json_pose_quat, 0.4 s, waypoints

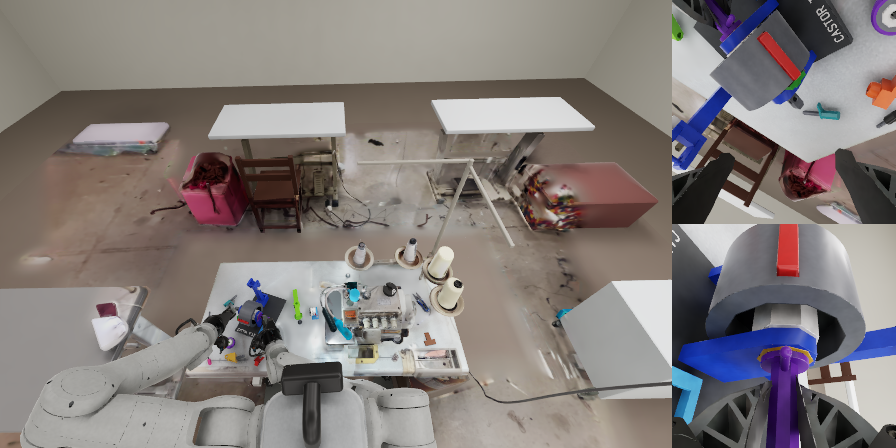R 425 251 77, 86 42 -30, 39 -15 91, 16. L 392 364 192, 70 -2 -71, -40 82 -41, 73. Camera -71 -56 1216, 66 -2 -75, -5 -100 -2
{"right": {"position": [0.425, 0.251, 0.077], "rotation": [0.231, 0.526, 0.609, 0.547], "gripper": 0.016}, "left": {"position": [0.392, 0.364, 0.192], "rotation": [0.361, -0.273, 0.884, -0.120], "gripper": 0.073}}

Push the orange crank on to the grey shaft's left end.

{"right": {"position": [0.426, 0.253, 0.078], "rotation": [0.227, 0.525, 0.611, 0.547], "gripper": 0.001}, "left": {"position": [0.385, 0.411, 0.136], "rotation": [0.214, -0.565, 0.790, -0.100], "gripper": 0.079}}
